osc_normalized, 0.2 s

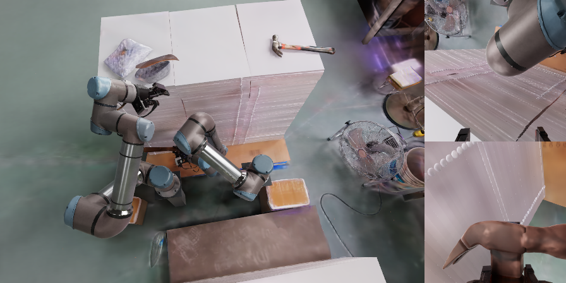R 257 228 568, 55 66 -52, -81 26 -52, 34. L 256 190 1205, 30 -56 -77, -19 76 -63, 65. Camera -340 44 2097, 38 -5 -92, -12 -99 0

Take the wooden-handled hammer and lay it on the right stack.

[-0.012, -0.070, 0.295, 0.194, -0.057, -0.053, 1.00, -0.039, 0.045, -0.112, 0.009, 0.108, 0.049, -0.47]
